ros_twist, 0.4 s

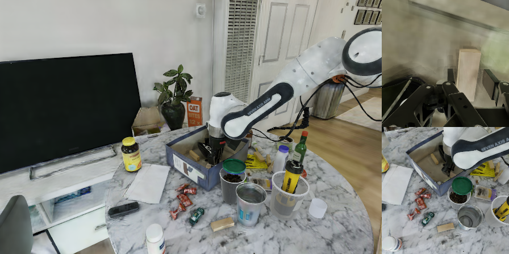R 721 15 33, 4 1 -100, -26 96 0, 42. Camera 267 607 601, 65 -62 -45, -70 -71 -2

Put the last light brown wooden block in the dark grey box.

twist: {linear: {x: -0.024, y: 0.034, z: 0.247}, angular: {x: -0.03, y: 0.00, z: 0.10}}
gripper: {position: 0.052}
